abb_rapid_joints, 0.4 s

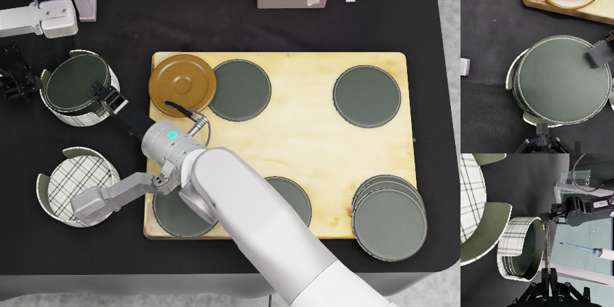R joints 24 34 -50 -93 -52 -7 14, 482 16 80, 59 73 -35, 22 26 94, 3. L joints -72 29 83 -66 -16 45 -59, 512 128 44, 7 -25 -97, -96 -27 0, 0. Camera 157 -201 873, 29 3 -96, 3 -100 -2
T_ROB_R: MoveAbsJ [23.9,34.0,-49.6,-93.4,-52.2,-7.0,14.0], vmax, fine, tool0;
T_ROB_R: g_MoveTo 3.4;
T_ROB_L: MoveAbsJ [-72.0,29.5,83.2,-66.3,-16.1,44.8,-58.8], vmax, fine, tool0;
T_ROB_L: g_MoveTo 0.0;

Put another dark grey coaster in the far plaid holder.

T_ROB_R: MoveAbsJ [24.9,31.2,-50.8,-88.7,-53.7,-7.7,12.0], vmax, fine, tool0;
T_ROB_R: g_MoveTo 0.0;
T_ROB_L: MoveAbsJ [-71.5,29.5,83.3,-66.3,-16.1,44.8,-58.4], vmax, fine, tool0;
